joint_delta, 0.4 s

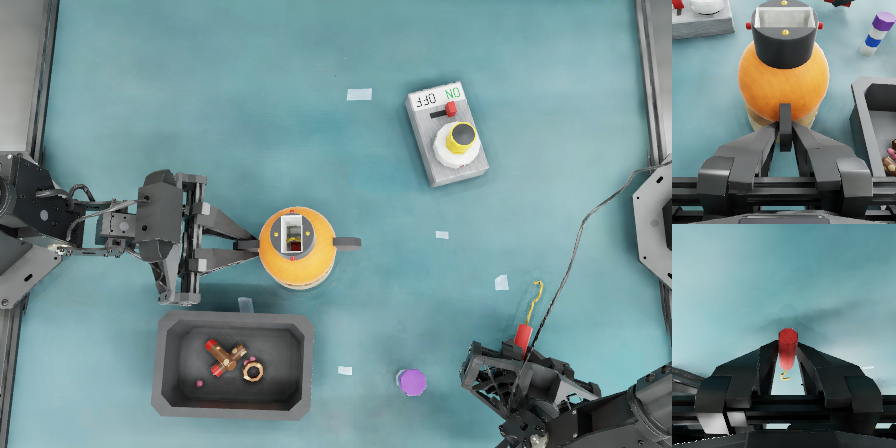R joints 41 22 21 -15 67 -22, -162 -208 29, 43 -17 -89, 34 94 -1, 15. L joints -8 2 71 -11 -46 2, -32 132 65, -2 -88 -48, -100 0 4, 10. Camera -151 35 781, 20 -2 -98, 0 -100 2

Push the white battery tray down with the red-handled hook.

R503511502486493506485 L500500500500500500490
